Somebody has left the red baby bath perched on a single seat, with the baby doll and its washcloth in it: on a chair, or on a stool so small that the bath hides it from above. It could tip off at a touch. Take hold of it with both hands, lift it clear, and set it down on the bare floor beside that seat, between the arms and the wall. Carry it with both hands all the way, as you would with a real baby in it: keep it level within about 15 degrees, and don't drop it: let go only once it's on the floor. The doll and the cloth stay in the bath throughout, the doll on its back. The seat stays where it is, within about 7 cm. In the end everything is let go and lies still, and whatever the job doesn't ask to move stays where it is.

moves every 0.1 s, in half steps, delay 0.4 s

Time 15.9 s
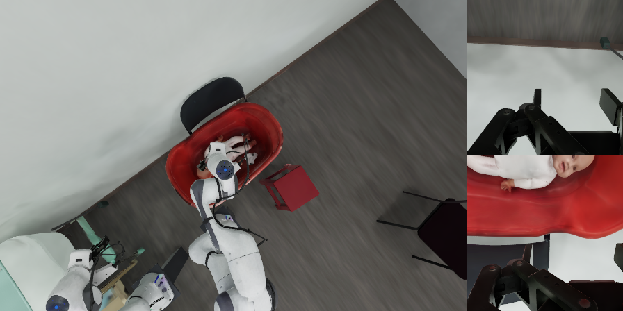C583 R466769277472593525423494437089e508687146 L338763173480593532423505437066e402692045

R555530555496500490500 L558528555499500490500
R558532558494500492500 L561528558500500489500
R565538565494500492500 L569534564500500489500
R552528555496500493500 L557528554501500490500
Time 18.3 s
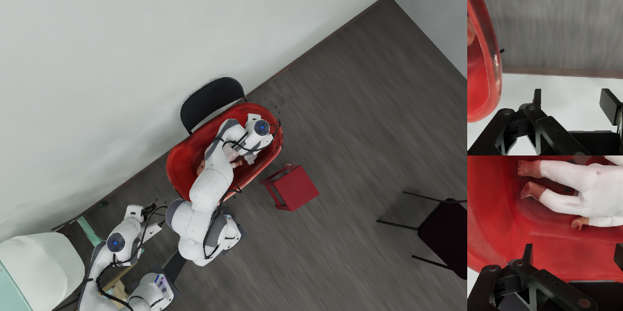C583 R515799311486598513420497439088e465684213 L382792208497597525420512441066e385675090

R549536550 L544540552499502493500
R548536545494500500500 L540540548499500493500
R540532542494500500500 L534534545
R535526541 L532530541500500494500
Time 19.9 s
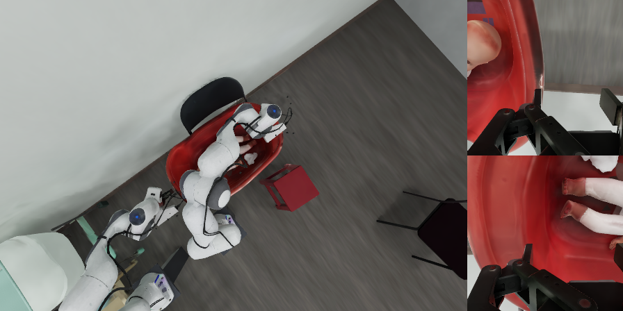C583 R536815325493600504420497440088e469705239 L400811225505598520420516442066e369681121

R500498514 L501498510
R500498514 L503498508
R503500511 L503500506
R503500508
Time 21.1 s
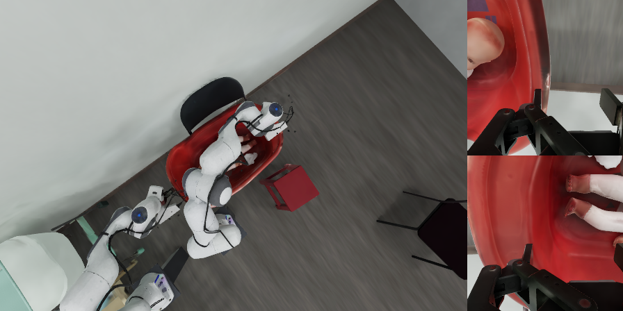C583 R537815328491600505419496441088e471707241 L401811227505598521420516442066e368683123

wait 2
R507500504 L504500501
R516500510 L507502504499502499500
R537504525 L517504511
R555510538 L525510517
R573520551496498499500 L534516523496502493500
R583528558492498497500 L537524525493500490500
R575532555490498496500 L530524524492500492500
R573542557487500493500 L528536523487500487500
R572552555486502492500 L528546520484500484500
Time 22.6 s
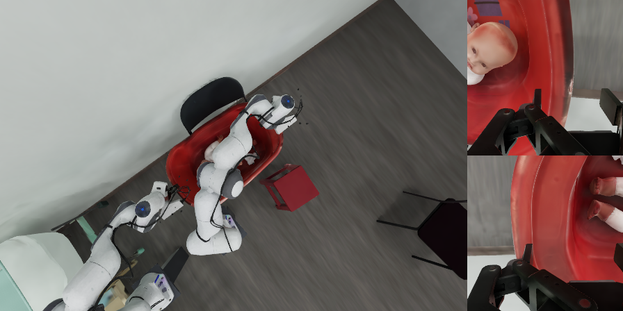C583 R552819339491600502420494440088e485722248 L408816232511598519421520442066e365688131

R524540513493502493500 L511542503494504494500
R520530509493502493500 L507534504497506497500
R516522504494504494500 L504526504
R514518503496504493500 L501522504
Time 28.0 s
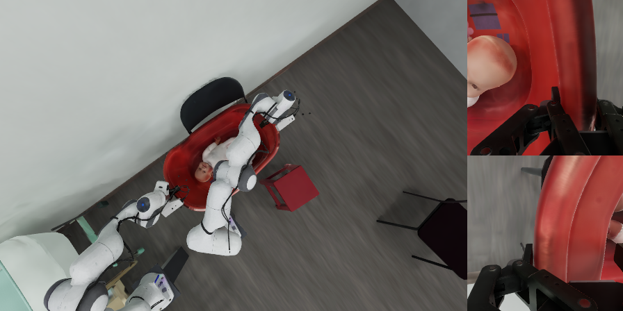C583 R551837337482597485422476442089e498742252 L407835229520597515422525443030e360697142

L456480459494494506490
R499506501 L456480459494494506490
R496506501 L456480459494494506490
R496504501 L456480459494494506490
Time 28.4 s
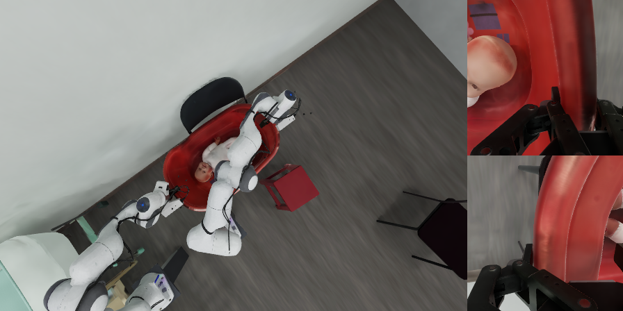C583 R551836337480597485423474442089e500743252 L407835229520597515422525443030e360697142

L456480459494494506490
L456480459494494506490
L456480459494494506490
R500500500 L500500500500500500490
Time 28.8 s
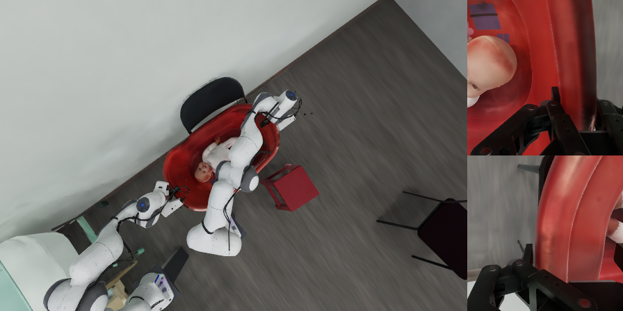C583 R551836337479597485423474442089e501744251 L407835229520597515422525443030e360697142

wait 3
L493496493499498501490
L486490489496496504490
L482488484494494506490
L477484480494494506490
R501500499500500500460 L477484480494494506490
R501500499500500500460 L477484480494494506490
R501500499500500500460 L477484480494494506490
R494502494497500503460 L477484480494494506490
R486504492497500506460 L480484480494494506490
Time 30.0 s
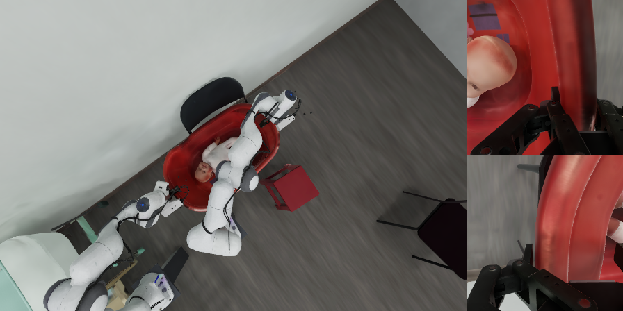C583 R550836337479597485423474442088e501744252 L407835229520597515422525443030e360697142

R487504493497498506460 L482484482496494507490
R487502496499498504460 L486488486497496506490
R490500499499498504460 L490492490499496504490
R489498500500498503460 L496498496
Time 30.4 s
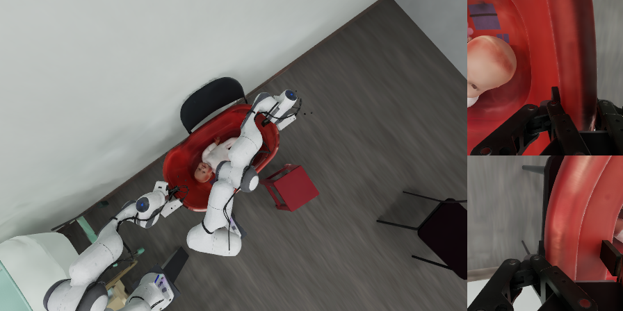C583 R552836338481597486422476442062e501744252 L406835228520597514422524442030e360696141

R492498500500500503460
R494500500500500503460 L503500506
R494500500500500503460 L503500506
R494500500500500503460 L503500506
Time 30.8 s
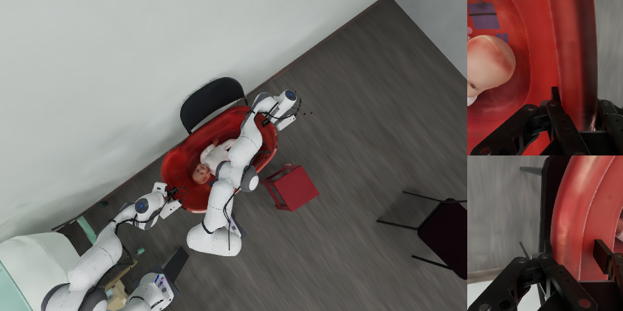C583 R551837337480597484422475442049e501744252 L404833226517598513422521441030e361694139

R494500500 L503500506
R494500500 L503500506
R494500500 L503500506
R494500500 L503500506
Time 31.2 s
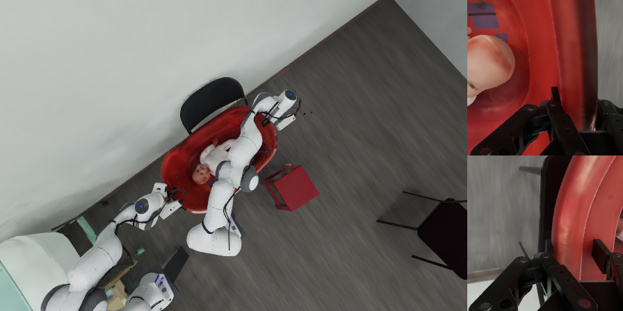C583 R551836337480597484422475442047e501744252 L404833226517598513422521441031e362694139

R494496500 L503496506
R494492500 L503490506
R494484500 L501484504
R494476500 L500476506
R493468499 L497468503
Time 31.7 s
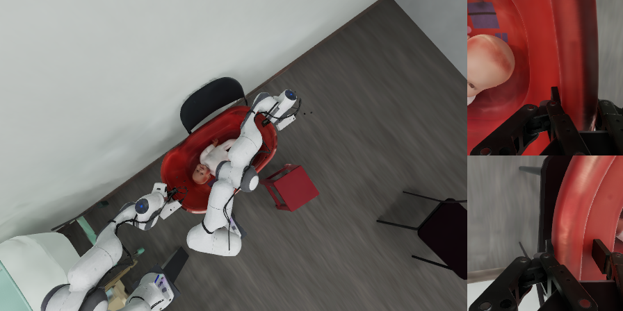C583 R551836337480597484422475442047e501744252 L404833225517598513423521440031e362694139

R492460497501500501460 L496460501
R490450493500502503460 L493452499
R487442490500502503463 L492446497
R484438484500502503469 L490442496504504496490
R484432482500502503471 L486442494504506496490
R489428480500502503471 L484446496506508497490
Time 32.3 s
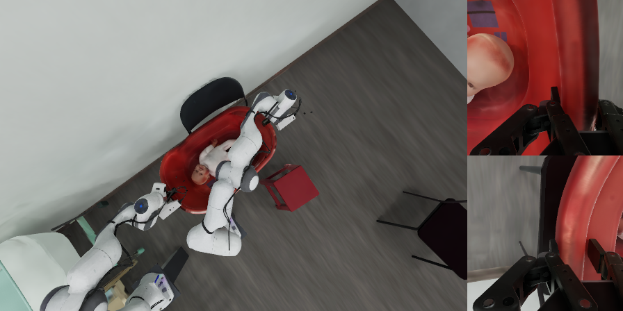C583 R551835338480597485423475442035e501744252 L402832225515598512423519439031e362693137

R494426480501502501471 L487452496506510497490
R501432482 L493462499507510499490
R507440482 L496470501506510497490
R510448484 L500474503506512497490
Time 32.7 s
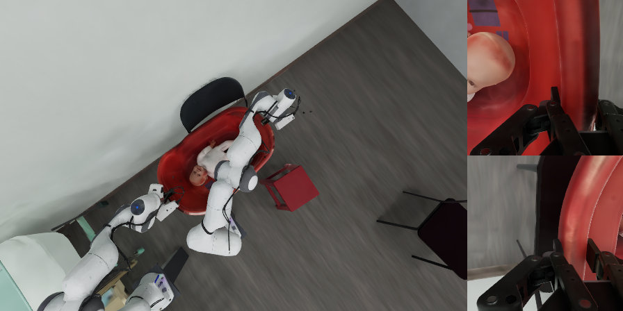C583 R549834337479597484423474442030e499742252 L400827223515598511425518437031e361690134

R511452486 L501478504506510497490
R513452487 L501478507506510497490
R513452490 L501478507506510497490
R511454492 L500478508507510499490
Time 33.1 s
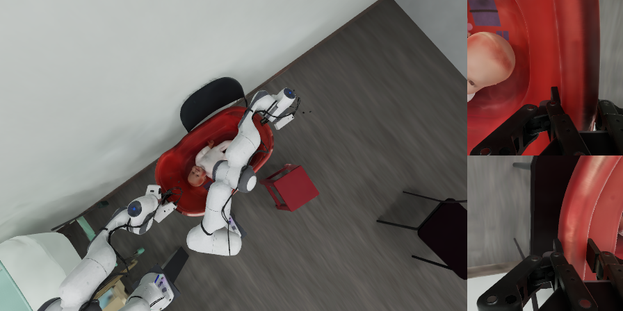C583 R547831337478596484423473443030e497739252 L399825222515598511425518437031e361688131

R507462493 L500482508507510499490
R504478496 L500490506506510500490
R500494497 L500498503503506500490
R500506500 L503504500
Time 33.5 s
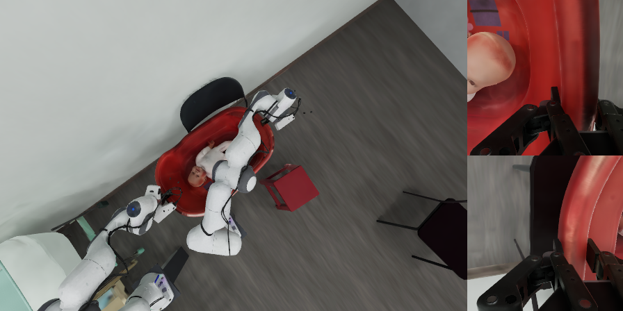C583 R548829336479596484422473443030e497737251 L399824222516598511425519437031e361687130

R500510503 L506506500
R500508506 L507506501
R500506506 L507504504
R501506507 L506502506
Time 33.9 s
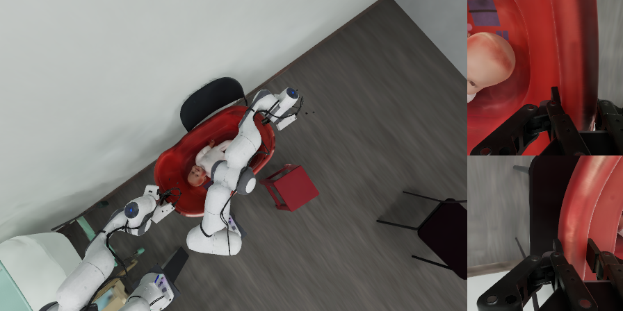C583 R548824335479597485422474444030e496733250 L398821223516598513423521440031e361686128

R501506507 L504502507
R503506506 L504502507
R503504506 L504502507
R503504506 L504502507
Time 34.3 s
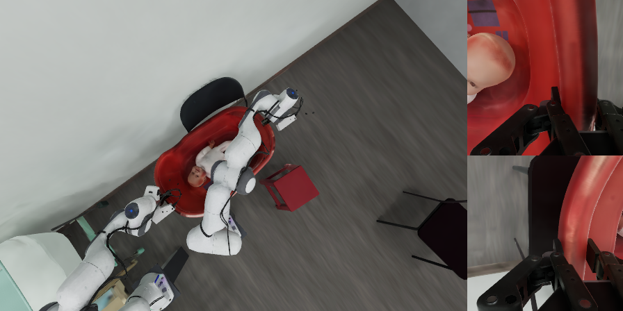C583 R548824334478596485422474443030e496732250 L398822222516598512423521440030e361686128

R503504506 L504502507
R503502506 L504502507
R503502506 L504502507
R503500503 L506502506
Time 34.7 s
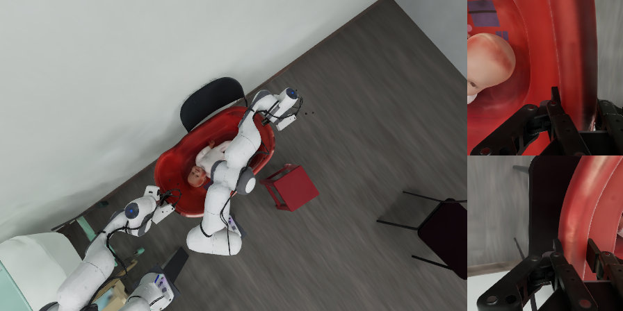C583 R548825334479596485422474443030e496733250 L398822222516598512422521440030e361686128

L504502507
L503502506
L504502504
L503502503
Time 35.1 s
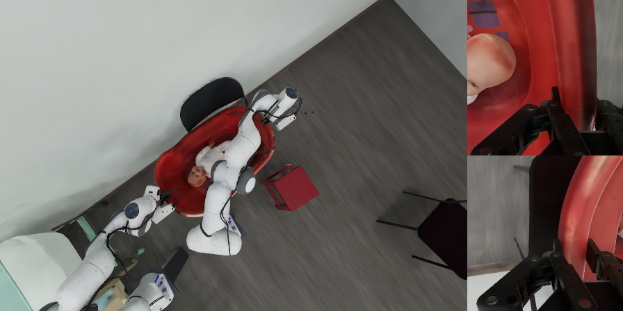C583 R548825335479597485423474442030e496733251 L398822222516598513422521441030e361686128

hold
hold
hold
hold
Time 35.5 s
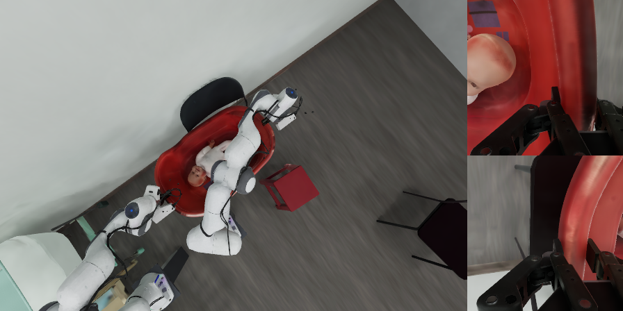C583 R548825335479597485423474442030e496733251 L399822222517598513422521441030e361686129

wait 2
R497498497 L499496501
R497494494 L494492500
R496492490500504500490 L492490500500500500490
R493484482 L486482497500502500490
R493476473 L479474496
R486466460500508500490 L467464493501506501490
R482458450500508500490 L458456489501506501490
R469450438500510500490 L442448479501506504490
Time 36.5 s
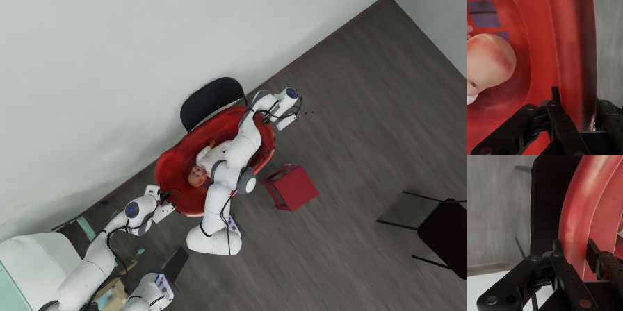C583 R549825335479597485423474442030e496733250 L399822223517598512422521441030e361687129

R459448428499510501490 L431444473501506504490
R444448418499510501490 L417442462501506507490
R432450409499508501490 L405442453501504507490
R419456405499508501490 L397450442501504510490
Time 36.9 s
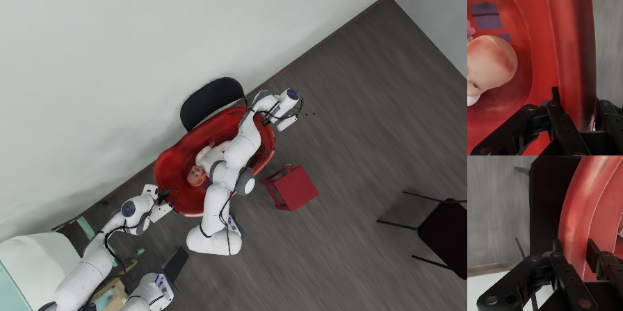C583 R549822333479597486421475444030e494729250 L397820223520597512421523443030e360686128

R412462401499508501490 L391456436501502510490
R425470414499506501490 L407466443500502511490
R424476415 L405472442500500511490
R419478416 L407476441500500511490
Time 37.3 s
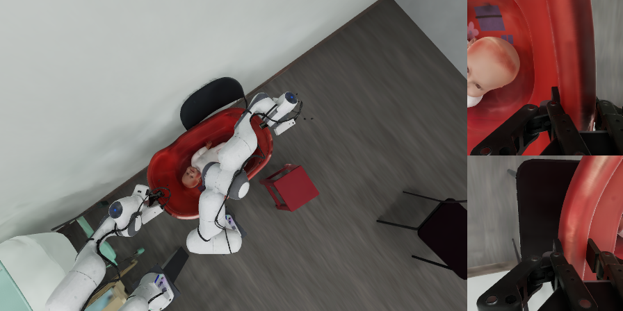C583 R543816326479597486420475446030e487718246 L388814222523597511420525446030e360683121

R429480424499504499490 L417480445500500511490
R421480424 L410482441500500511490
R414480422 L402482439499500510490
R422482428 L412484443499500510490
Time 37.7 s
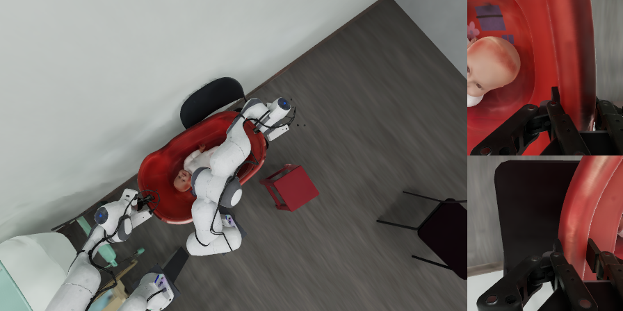C583 R532813317478597487419474448030e479705239 L375810216522597511418525448030e363679114

R415484426 L408484439499500510490
R412484426 L405486436500500508490
R421486432 L418488441499498507490
R415488429 L414488436499498507490
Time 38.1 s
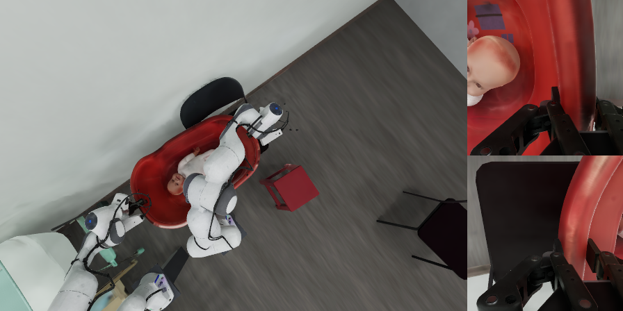C583 R524812312478597487418474448030e474699233 L366809212522597512418525448030e366678110

R412490429 L410490435499498507490
R422490433 L421490438499498507490
R417490433 L417492433499498507490
R412492432 L414492431499498507490
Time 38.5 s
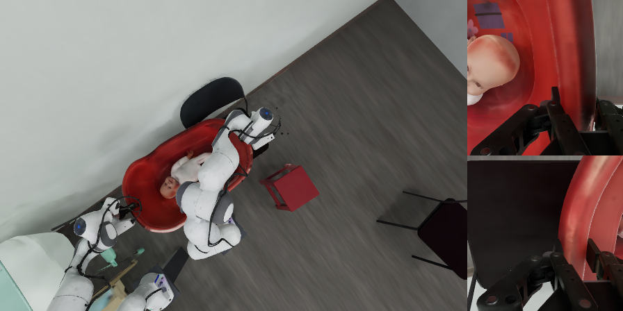C583 R513812306479597486418475449030e471692226 L354809207521597512418525449030e367677107

R421492438 L424492435497498506490
R415494438 L421494432497498506490
R411494436 L418494429497498506490
R422494442 L428494433497498506490
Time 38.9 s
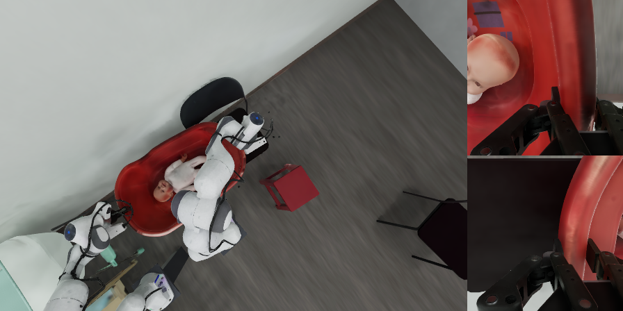C583 R501812299479597486418475449030e469687219 L342810201521597513418524449030e366676106

R415498441 L424498429496496504490
R410500441 L421500426496496504490
R419500448503500503490 L429500432496496504490
R414502445 L425504431496496504490
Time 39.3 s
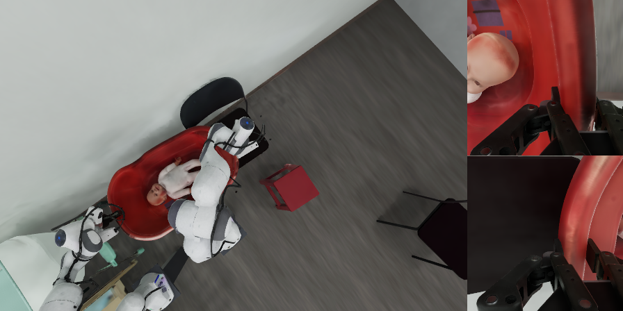C583 R492813295479597486418475449030e469683213 L333811196520597513418524449030e365676105

R411504445 L422508428496496504490
R421504449 L432508435494498503490
R417506448501500501490 L427514432494498503490
R414510448 L422520433494498503490
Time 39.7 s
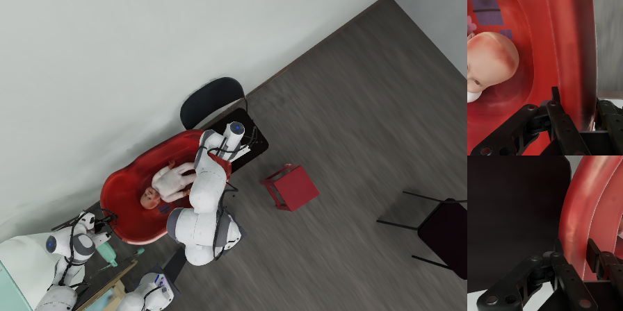C583 R481815290479597486418475448030e469681208 L323812190520597514418524448030e363676104

R424508452 L432522438493498501490
R418512452 L427528438493498501490
R414516453504502501490 L422534439493498501490
R424512460 L429530449
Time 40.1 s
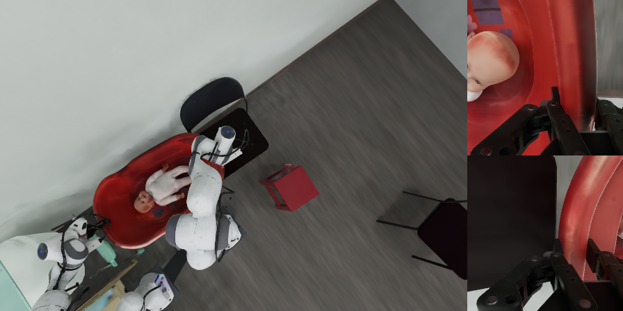C583 R469817284479597485419474447030e468679204 L312813183518597515419523447030e361676103

R418516460504502504490 L425536448
R412520463506502506490 L422540448496498501490
R425516467506502506490 L435536452
R425526467506502506490 L435544449
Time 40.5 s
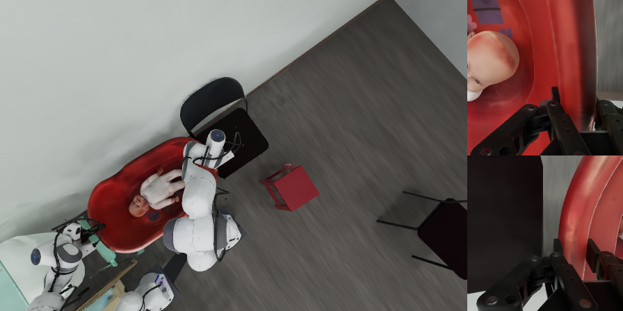C583 R460821280481597483420475446030e467679203 L304816176518597514419523445030e357677103

R424536469503502506490 L436550448493498501490
R442532473 L453542456493498501490
R446540477 L459548459494498500490
R452542480 L466548463
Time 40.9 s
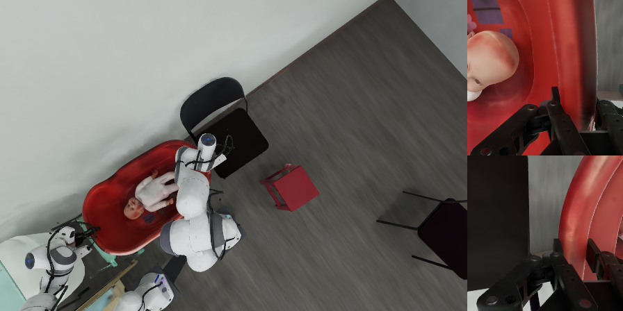C583 R449824277481597484420475445030e464679203 L295820172518597515420523445030e350679103

R462534484 L473540467
R466534486501500501490 L477540469
R469532489 L480536472
R472532491 L483534475
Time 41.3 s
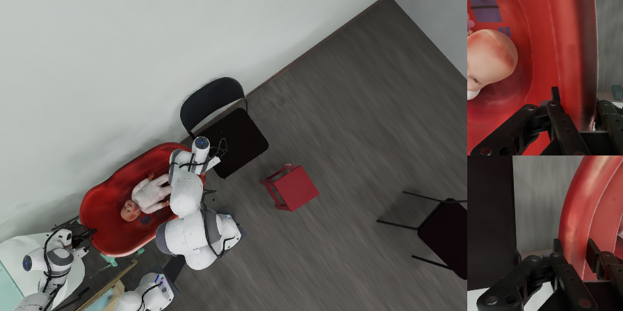C583 R441828274480597484421474444030e460681204 L287825168517597515421523443030e343682104

R477524491 L490526476
R482522493 L493524476494500500490
R484520493 L494522477
R484520493 L494522477
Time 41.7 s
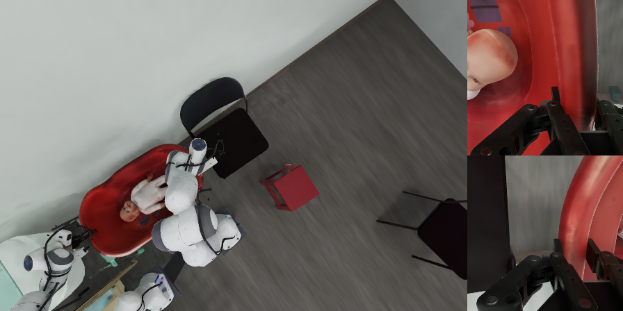C583 R437833273480597484421475444030e456682207 L283830166518597515421523443030e338684105

R486520492 L497520477
R486520492 L497522477
R489520492 L500522477
R490516493 L501520479
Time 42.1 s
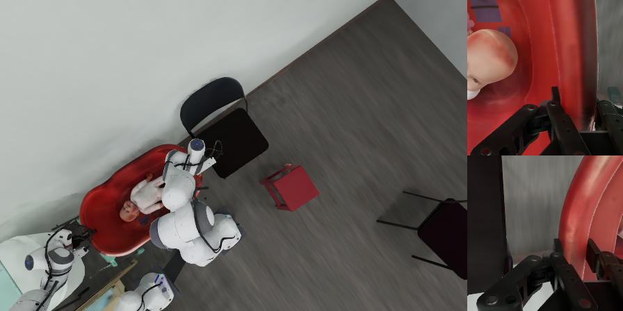C583 R435836273480597484421475444030e454684209 L282833165518597515421523443030e335686106

R493512493 L503516480
R494508492 L503512480
R496506490 L503508480
R496506490 L504506479
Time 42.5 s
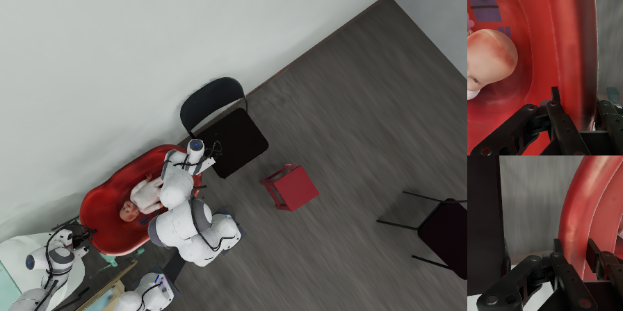C583 R434838273480597484422474444030e452685210 L281835165517597515422523442030e333687106

R496504490 L504506479
R499504490 L507506479
R500500492 L509506483
R501498496 L511504486
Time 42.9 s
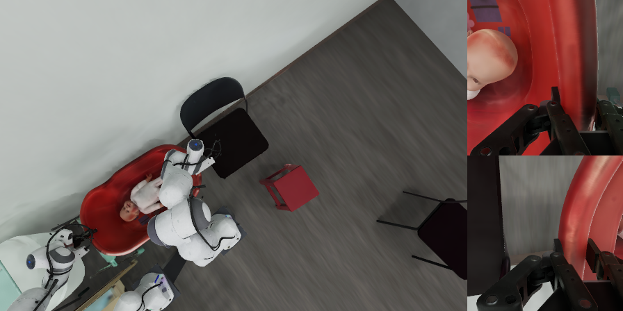C583 R433839274480597484422474443030e451686211 L280836165518597515422523442030e332687106

R503496500 L510502490
R501494501 L508500494
R500492503 L506496497
R500492503 L503496500
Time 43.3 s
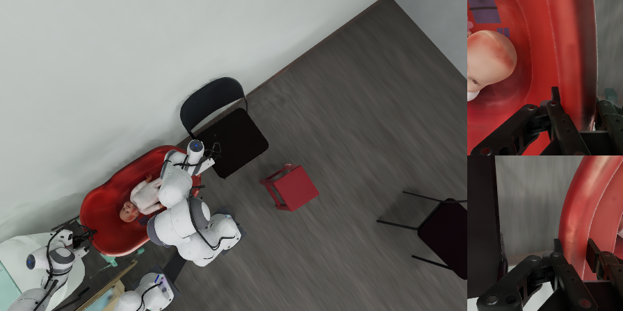C583 R432840272479597484422474444030e450686211 L280837163517598513421522443030e332688106

R499492501 L500494500
R499492499 L500494500
R499494499 L500494500
R499494499 L500494500
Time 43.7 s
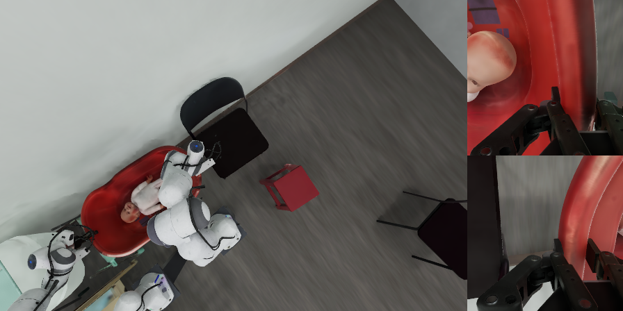C583 R433840272480597485421474444030e450686211 L281838162518598512421522442030e331688106

R500494497 L500494500
R500496497 L500496500
R500498497 L500496500
L500496500
L499496499
